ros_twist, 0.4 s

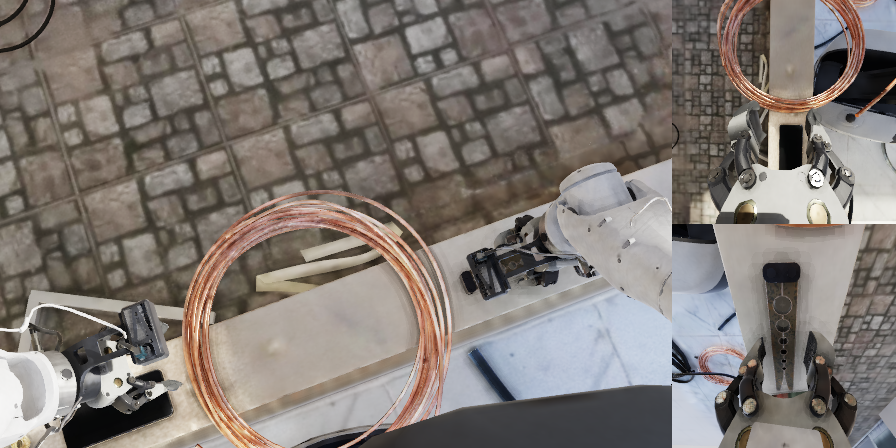R 392 -261 13, -5 25 -97, 98 21 0, 57. L 307 252 168, 15 -65 -74, -97 -23 0, 60. Camera 190 45 1203, 25 -4 -97, -14 -99 0

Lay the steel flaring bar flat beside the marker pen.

right_twist: {linear: {x: 0.000, y: -0.013, z: 0.122}, angular: {x: 0.00, y: 0.00, z: 0.00}}
right_gripper: {position: 0.058}
left_twist: {linear: {x: 0.000, y: 0.000, z: 0.000}, angular: {x: 0.00, y: 0.00, z: 0.00}}
left_gripper: {position: 0.060}
